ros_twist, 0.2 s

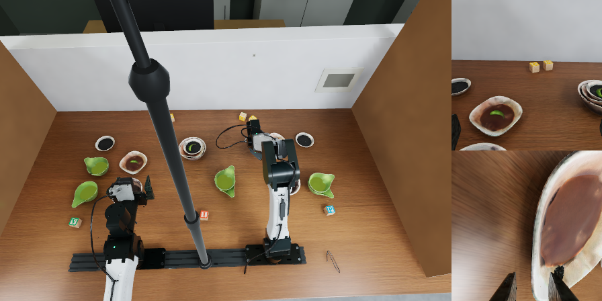R 468 -288 34, 39 -47 -79, 51 -61 61, 18. L 242 255 191, 100 3 -8, 3 -100 2, 101. Camera -175 -49 995, 55 -4 -83, -4 -100 2

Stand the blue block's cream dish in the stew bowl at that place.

right_twist: {linear: {x: 0.008, y: -0.009, z: -0.011}, angular: {x: 0.00, y: 0.00, z: 0.00}}
right_gripper: {position: 0.018}
left_twist: {linear: {x: 0.000, y: 0.000, z: 0.000}, angular: {x: 0.00, y: 0.00, z: 0.00}}
left_gripper: {position: 0.101}
